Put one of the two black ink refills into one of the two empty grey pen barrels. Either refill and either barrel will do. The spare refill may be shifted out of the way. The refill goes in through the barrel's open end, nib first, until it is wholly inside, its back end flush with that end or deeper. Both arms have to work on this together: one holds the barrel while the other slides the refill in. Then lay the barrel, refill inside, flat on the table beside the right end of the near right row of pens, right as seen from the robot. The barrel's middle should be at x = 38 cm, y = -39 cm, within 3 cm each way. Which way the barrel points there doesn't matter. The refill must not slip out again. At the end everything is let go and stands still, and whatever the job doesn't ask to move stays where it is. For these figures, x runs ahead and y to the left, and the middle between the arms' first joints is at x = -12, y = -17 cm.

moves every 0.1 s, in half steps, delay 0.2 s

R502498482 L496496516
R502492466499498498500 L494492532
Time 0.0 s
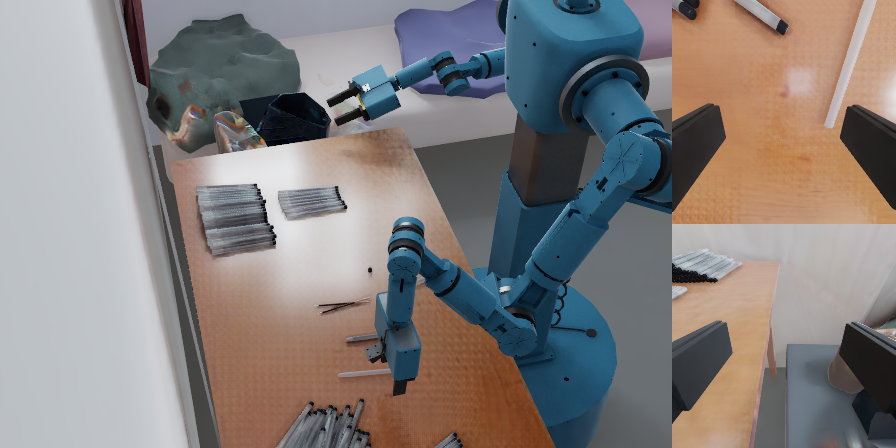C544 R496870739410537477476500597072e636853777 L527869530498600499476500597072e582843538

R504486425500496494500e464518495 L488486559502502499488
R506480392500494492500e447526483 L483482578500504498488
R507476370500490492493 L478496587500504498486
R507474362498490491493 L480514588502504499491
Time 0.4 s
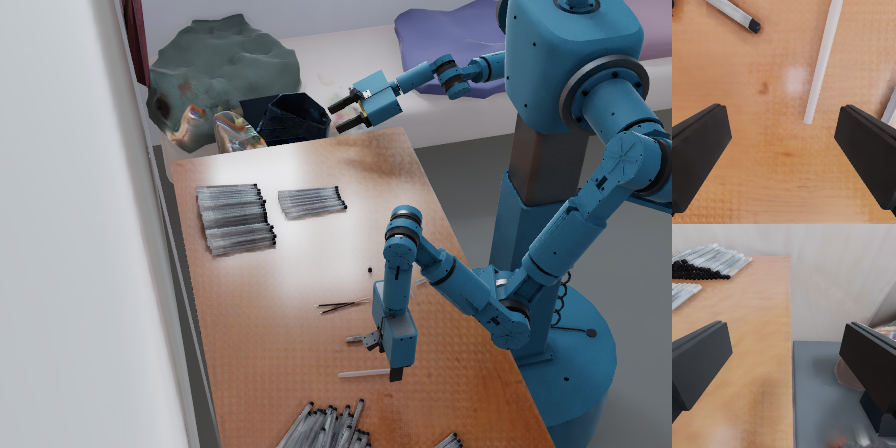C544 R497869725413542476473500596072e630856772 L524866540499600499477501597060e579843544

R509472356498492491494 L484526581502504499490
R509472356498492491500e416528422 L486534573501502496494
R511476356497492489500e408522430 L492526549501500496495e501504511
R508480358500490490500 L496518532e501502494
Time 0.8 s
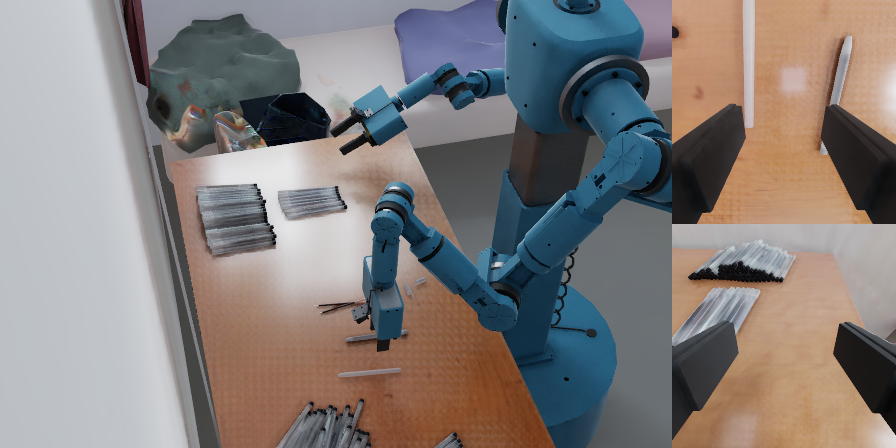C544 R500865695418549470467503594063e618861756 L520870556500600499479501598045e576843553

R512486353498490491494 L499508512
R515490355498492491494e438496410 L501502504
R517496358499492489494e429492421
R514498359500490490500
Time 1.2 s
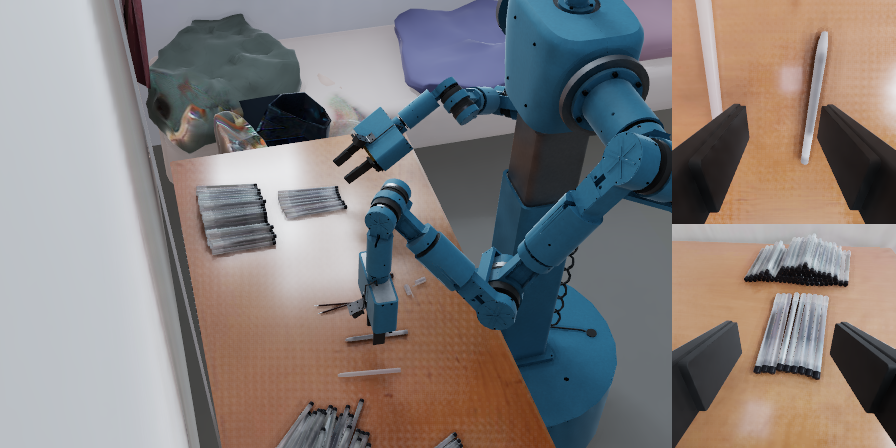C544 R503864666424556466462505592057e604862737 L519872560500600499479501598043e576844553

R519506358499492489500 Le502498484
R521510359499492489500e445474424 Le500498482
R522514361499492489494e400476446
R520516363500492490494
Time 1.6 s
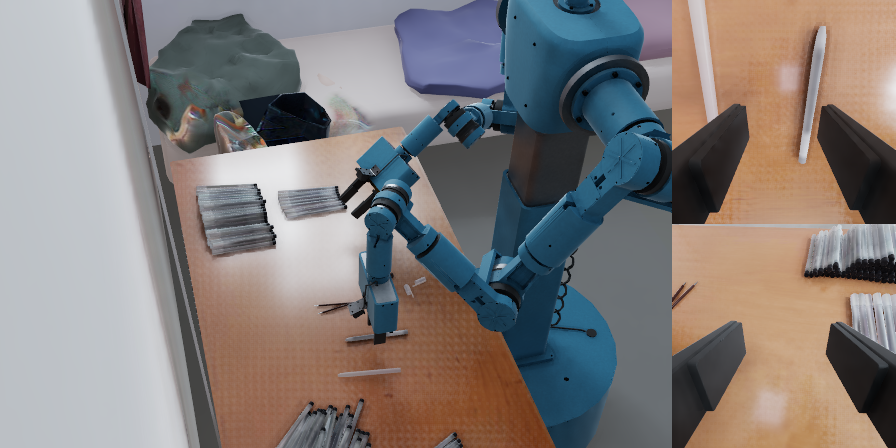C544 R507866637432563462457508590054e591858721 L520873560501600499479501598043e576844552

R519516365500490492495
R519512367500490492500e345428445
R513512390501492494500e350412448
R504504410502494499500 Le502498484
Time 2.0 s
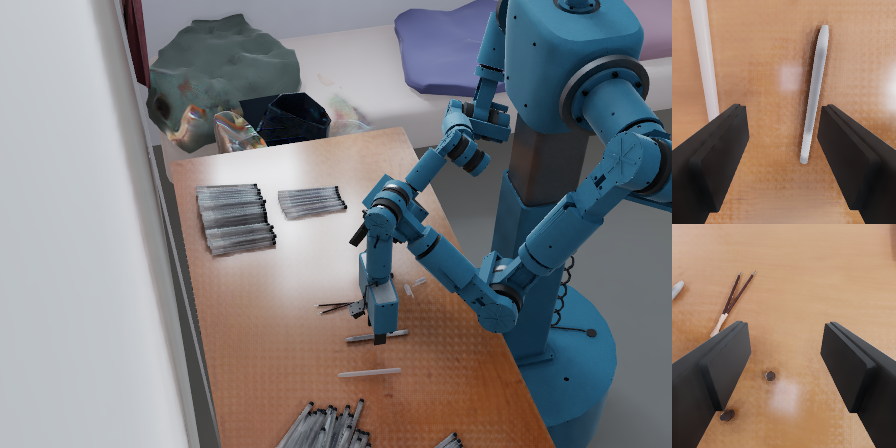C544 R513872608441569458453513587046e566848710 L520873560501600499479501598043e577843551

R505504437 Le500498482
R499496461500496502500
R503496480
R500494492
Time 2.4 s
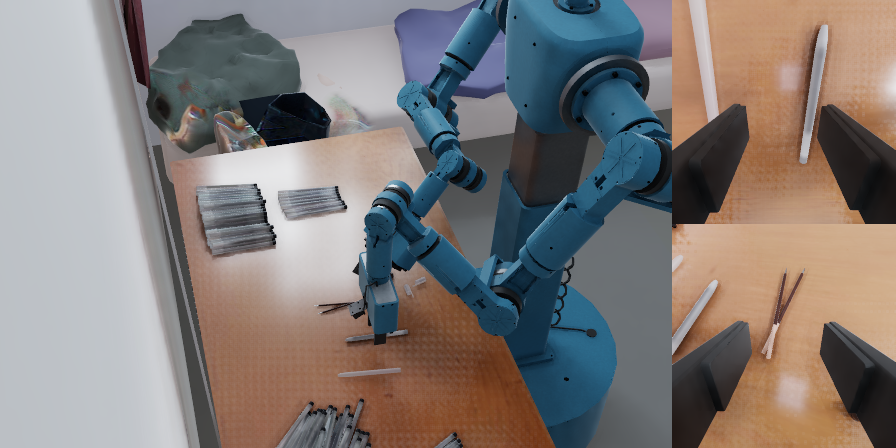C544 R513874596443570458451512586046e545833702 L520873560501600499479501598043e576843549

R503498497
R503500497
R503498495
R503498497
R505498497
R505498495
R503500495
R503500497
R503498497
R503498497
R503498497
R507508489497498497482
R510518484495498497482
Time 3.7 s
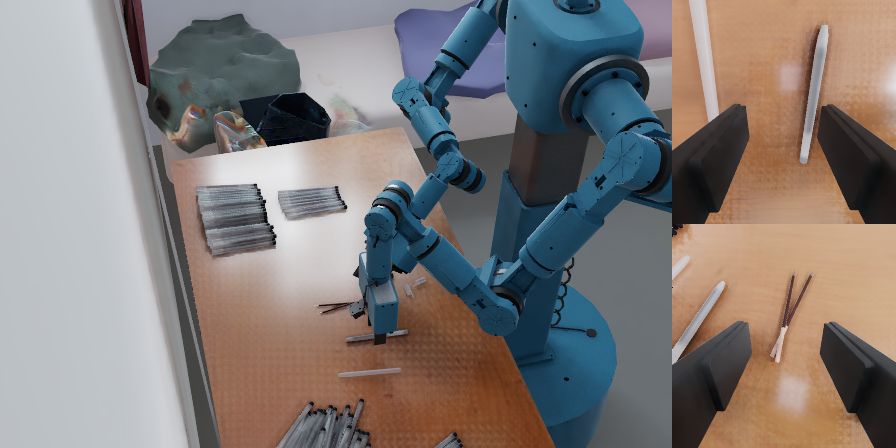C544 R513874595443570458450511586046e543830701 L520873560501600499479501598043e576843549

R510522486495498497484
R509526488497498497491e498498500
R506522493e494494499
R501516496
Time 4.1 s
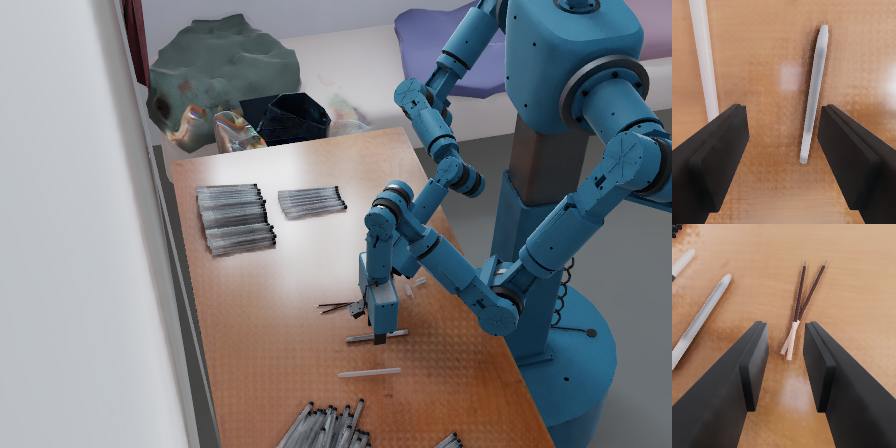C544 R515878592445570454449515585019e544831701 L520873560501600499479501598043e576843549

R503508497
R503502497
R503498497
R505498497
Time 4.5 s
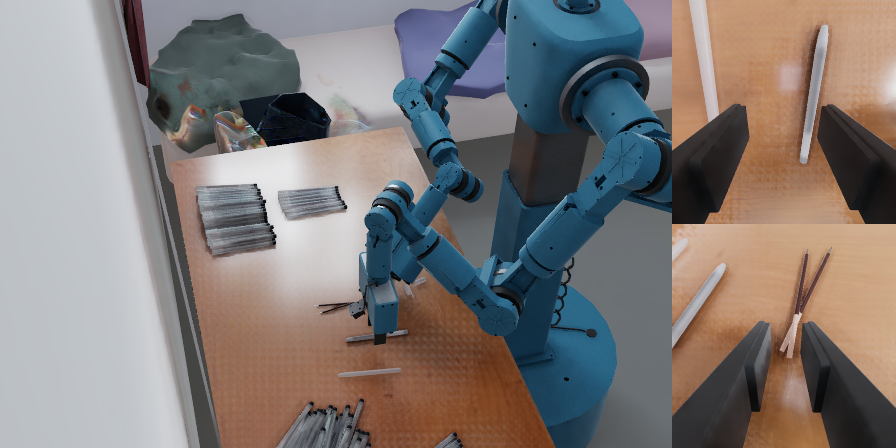C544 R514880592445570455449515585019e543830701 L520873560501600499479501598043e576843549

R505498497
R503500497
R503500495
R503498495
R503498497
R503498497
R505498497
R505498497
R503500495
R503500495
R503498497
R503498497
R505498497
R505502497
R502508499
R502504499499502498480
R504500499499502498480
R505498497498500500492
R503500495
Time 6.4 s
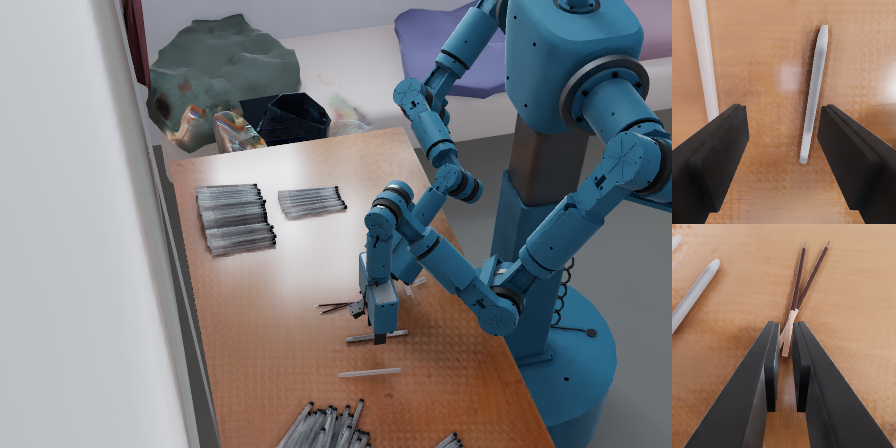C544 R514882593444570455450515585001e543831701 L520873560501600499479501598043e576843549

R503500495
R505498497
R505484497
R503470497
R509464529501492502499e462492530
R515462564503484505499e443504562
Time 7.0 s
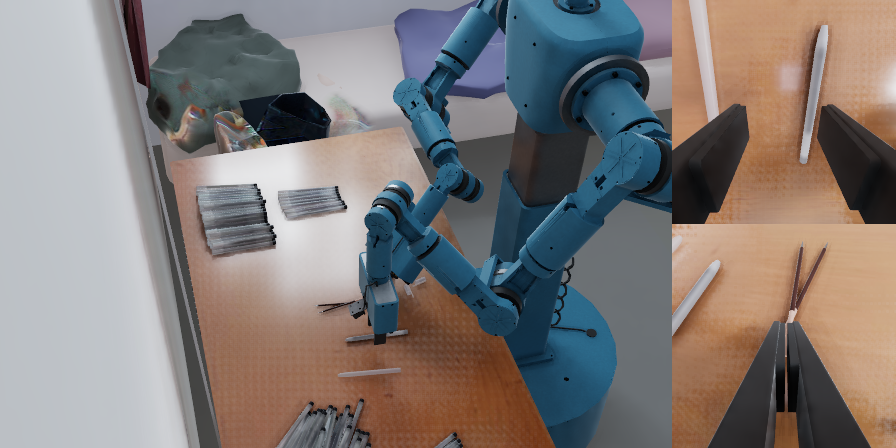C544 R514879593444570455450515585001e541831704 L520873560501600499479501598043e576843549

R510472593504480507499 L496502516
R515480605506476510499 L495502530e495496505
R514486611506476510499 L494500532e493496504
R517486607506478510499 L494498523
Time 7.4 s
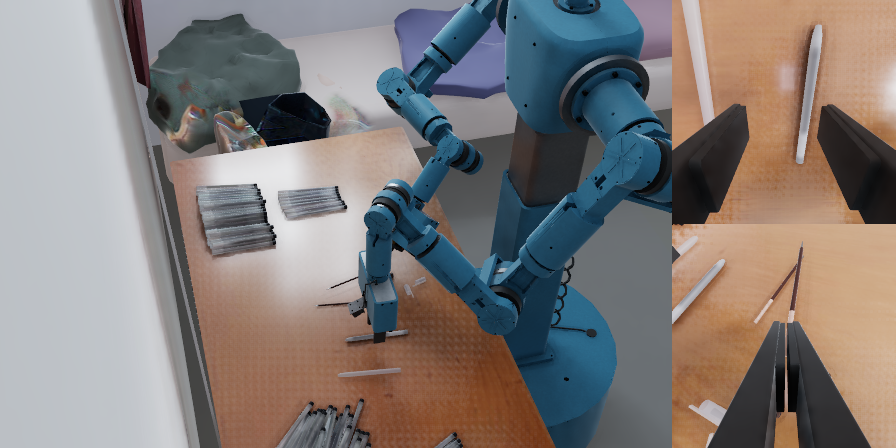C544 R518872611448569450437508577001e532832717 L519873563501600500479501598043e576843550

R513488590506482508499e486520589 L497500514
R511490571505486505499e498522576 L499500504
R509494546501490502499
R505496528500494500499
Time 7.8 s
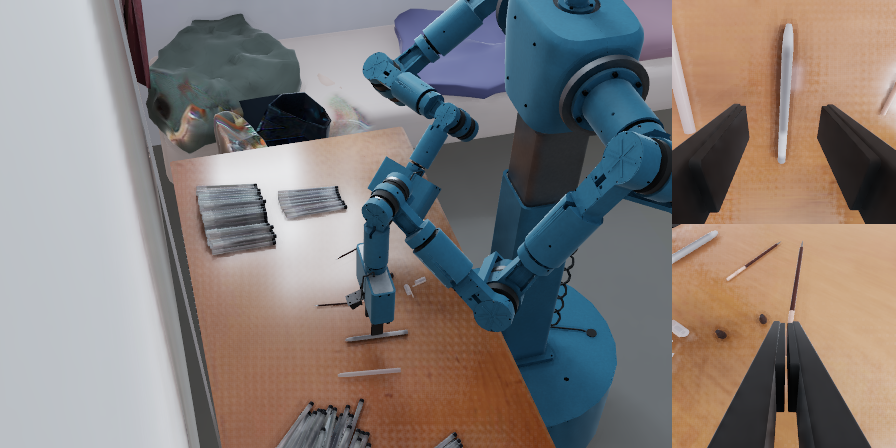C544 R521870630450568446426500568001e526835735 L518873566501600499479501598043e575842551

R503498511 Le501498488
Re507508504 Le501498488
R503498497e508508500
R505498497
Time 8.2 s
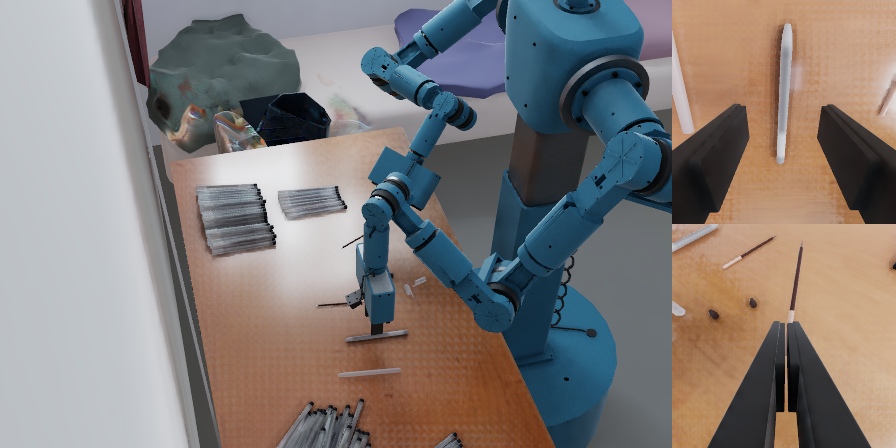C544 R521870634451568446425499566001e526836741 L518873566501600499479501598043e575842550

R503498497
R503498497
R503498495
R503498495
R503498497
R503498497
R503498497
R503498497
R503498497
hold
L500514502500504500492
L500528502500504500492
L502536500500504500489
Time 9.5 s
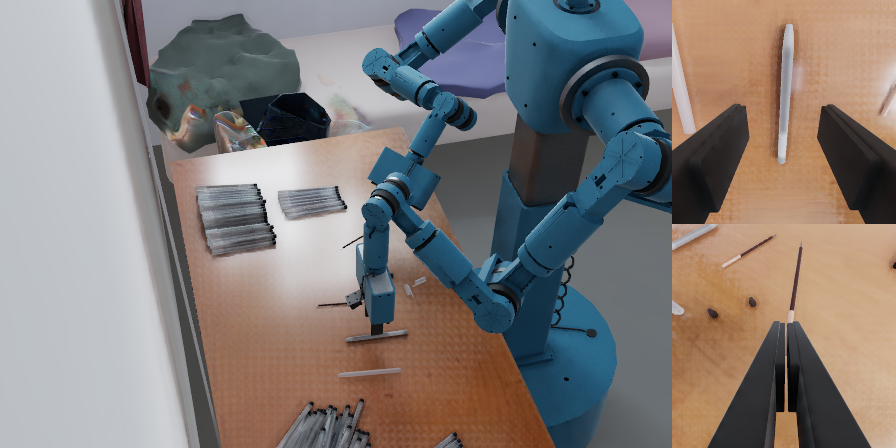C544 R521870634451568446425499566001e526837741 L518873567500600499480501598038e575842550

L502540500500504500492
L502534500
L502524500
L500512500
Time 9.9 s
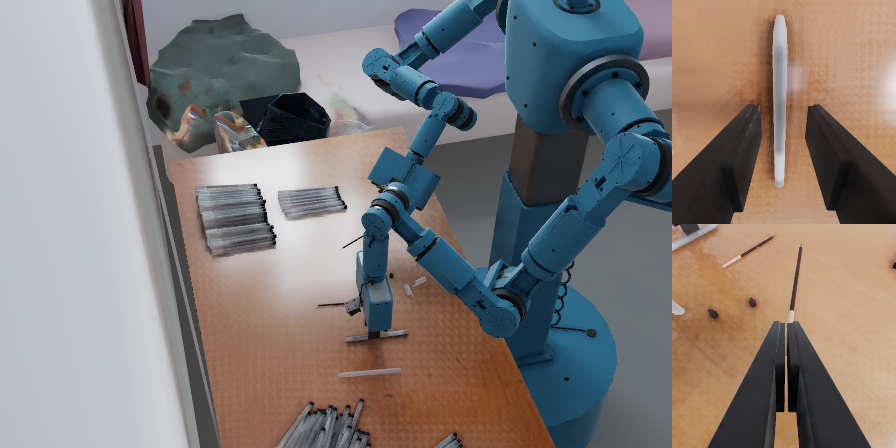C544 R521870634451568445425499566001e526837741 L518881567500600500482500598027e578844549

hold
hold
hold
L503506497
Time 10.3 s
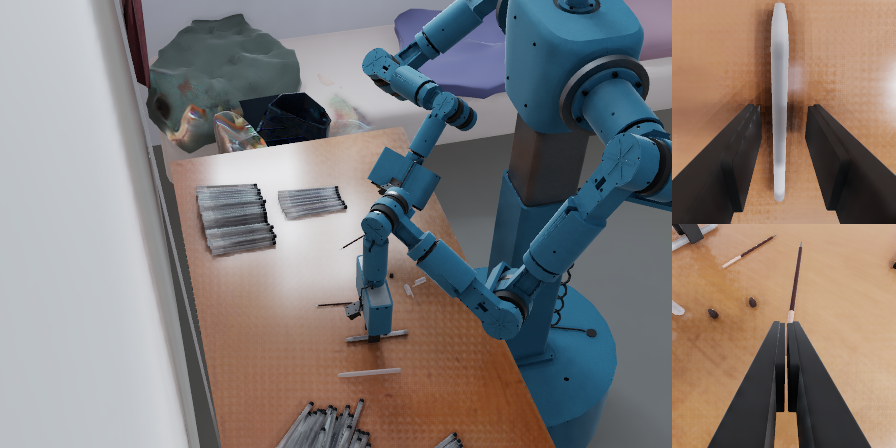C544 R521870634451568445425499566001e526837741 L518882567500600500482500598027e579845548

L505510495
L505506497500500500472
L502502499500500500472
L500500500500500500485
L500500500500500500493
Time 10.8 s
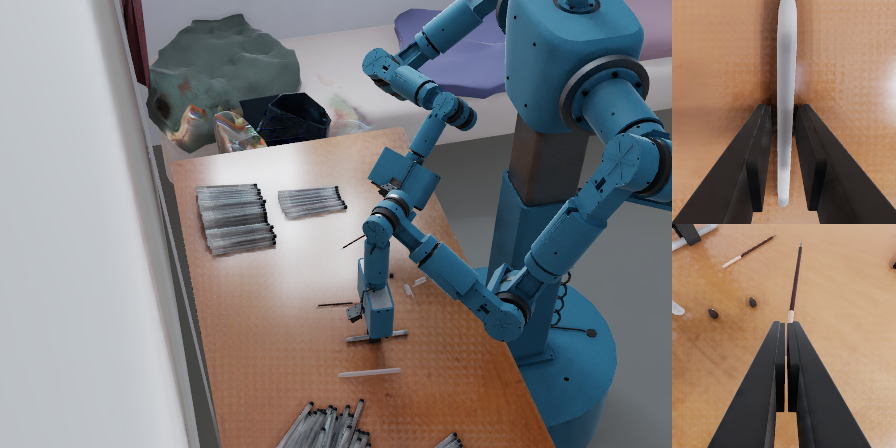C544 R521870634451568445425499566001e526837741 L519884566500600500482500598008e580846548

L500500500500500500493
L500500500500500500493
L500486500
L500472500
Re516514502 L473462518500486500493
Re518518502 L446456536500470500493
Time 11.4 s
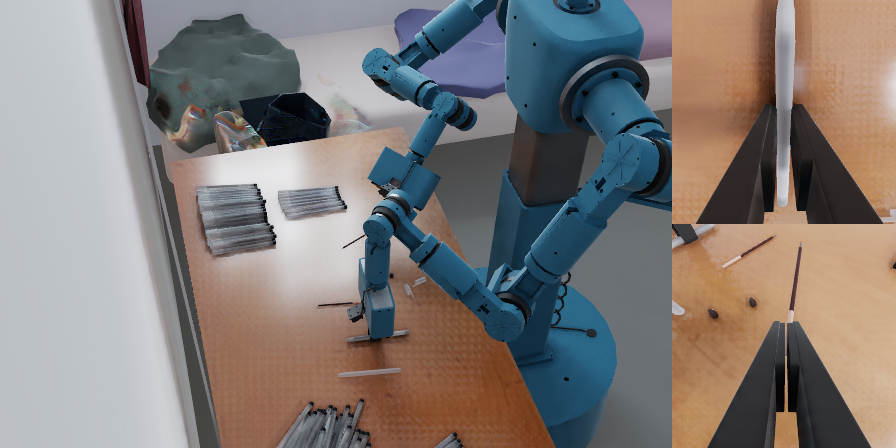C544 R521870634451568445425499566001e527837741 L519882566500600499483501598008e577844550

L423468555500460500493
L407482566500452500493
R493502494502492500499 L405486567502450500493e436430552
R487504486504484499499 L407486566502452500493e437422540
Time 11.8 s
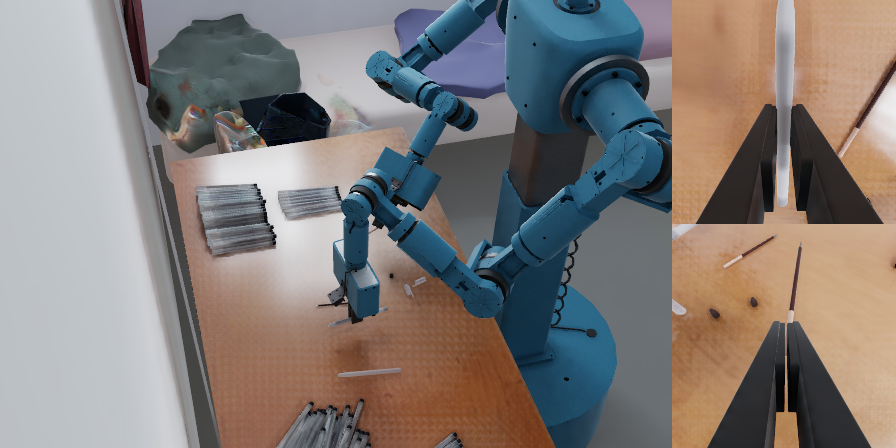C544 R521870634452568445425500566001e528838742 L504876576501600499454501589008e567835559

R476504482505482497499e481484512 L422486551498460501493
R471504476505484497499e482482508 L436486544498468500493
R474504479502492499499 L460492529500478500493
R480500483 L475492518500488500493e478464490
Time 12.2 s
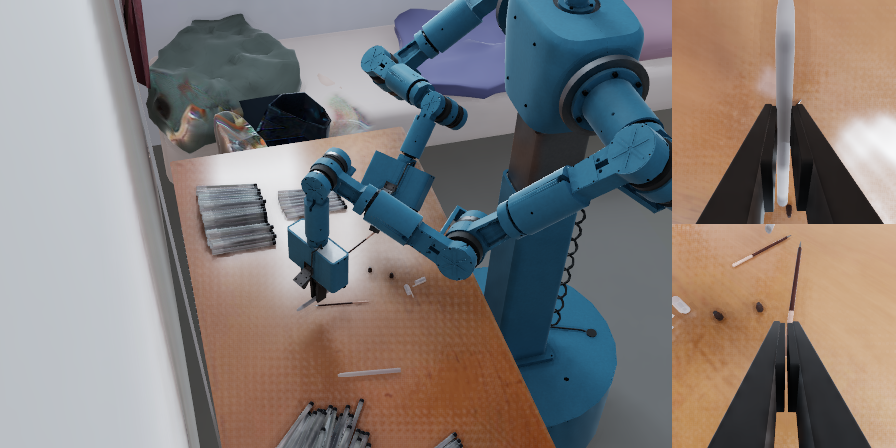C544 R518871629460571442417499556001e525836743 L487874588501600500429501570008e556822567

R490500491 L489498510e486480480
L495496495
hold
hold
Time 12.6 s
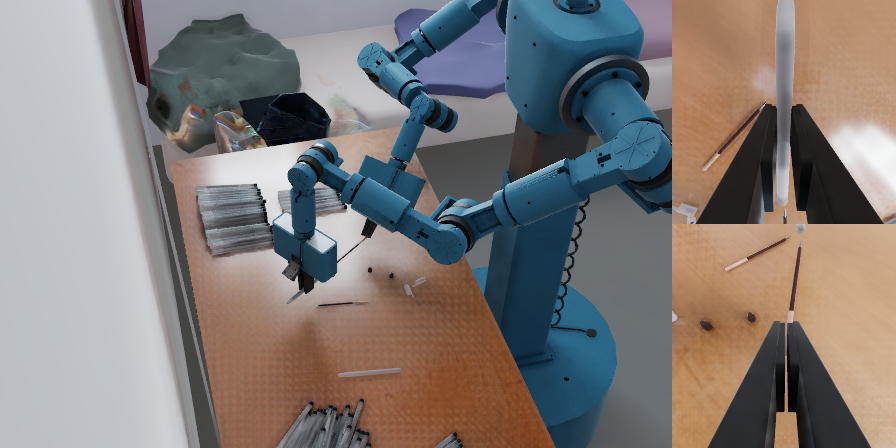C544 R515871628460571442417499555001e523834742 L483873590500600500425500566008e552815569

hold
R498498493
R495498486498502500499
R493496486
R493498486
R496498493
